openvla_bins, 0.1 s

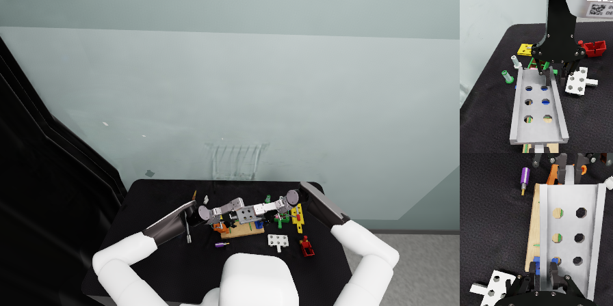R 152 317 1108, -52 54 66, -27 -84 47, 19. L 19 310 1091, 59 24 77, 28 84 -47, 12. Camera 1197, 3 -70 -71

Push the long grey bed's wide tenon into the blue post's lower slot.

127 129 129 128 128 128 57 128 128 128 128 128 128 0
